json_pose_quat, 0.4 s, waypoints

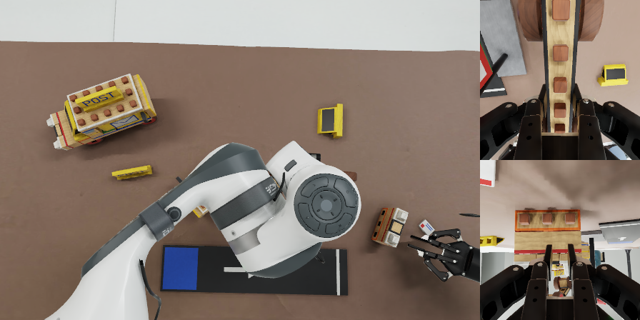R 363 -456 70, 32 79 -53, -92 39 2, 20. L 497 -156 210, 12 -19 -97, 99 -6 14, 32. Camera 450 10 878, 15 -2 -99, 0 -100 2
{"right": {"position": [0.363, -0.456, 0.070], "rotation": [0.400, -0.478, 0.732, 0.275], "gripper": 0.020}, "left": {"position": [0.497, -0.156, 0.210], "rotation": [0.112, 0.727, 0.678, -0.021], "gripper": 0.032}}

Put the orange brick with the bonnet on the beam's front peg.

{"right": {"position": [0.382, -0.455, 0.033], "rotation": [0.423, -0.470, 0.727, 0.268]}, "left": {"position": [0.523, -0.174, 0.130], "rotation": [0.040, 0.794, 0.606, -0.010], "gripper": 0.000}}
